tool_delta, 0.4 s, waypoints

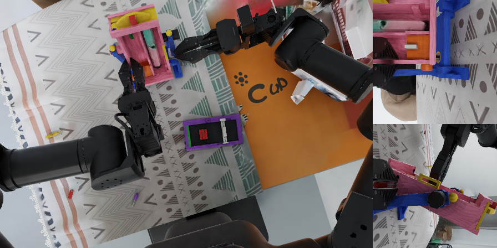R -13 708 197, -93 26 -26, -25 9 97, 10. L -146 668 158, -23 49 84, -96 0 -26, 7. Camera 808, 1 100 -1, 100 -1 0

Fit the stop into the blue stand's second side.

R500500500500500500515 L500498500501500500493
